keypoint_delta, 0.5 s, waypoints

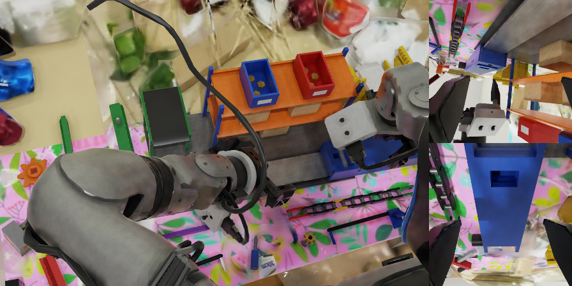R 324 650 343, 23 97 5, -23 0 97, 73. L 140 632 283, 63 66 42, -62 10 78, 82. Camera 715, 9 89 45, 100 -10 0

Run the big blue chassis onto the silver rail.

R518495491433515518447495510 L487498492503519452447520555
